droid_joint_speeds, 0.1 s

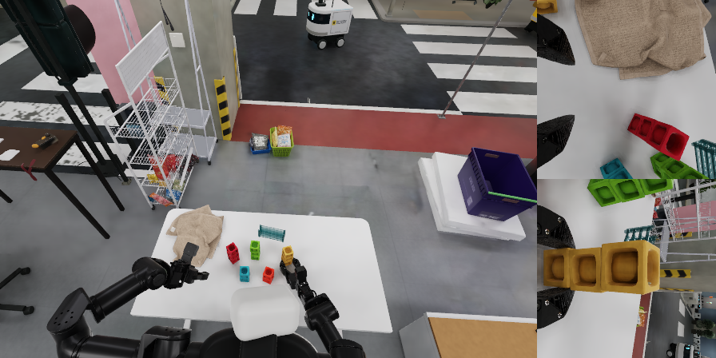R joints -1 -21 28 -94 -19 12 -4, 526 -87 21, 85 36 -38, 39 -92 0, 44. L joints -28 88 -44 -125 100 42 26, 398 321 117, 45 -16 -88, -33 -94 0, 63. Camera -74 -26 1335, 66 4 -75, 8 -100 1

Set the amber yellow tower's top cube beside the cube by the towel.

[0.00, 0.00, 0.00, 0.00, 0.00, 0.00, 0.00, 0.59, -0.55, -0.93, 0.08, 0.05, 0.02, 1.02, 0.35, 0.25]
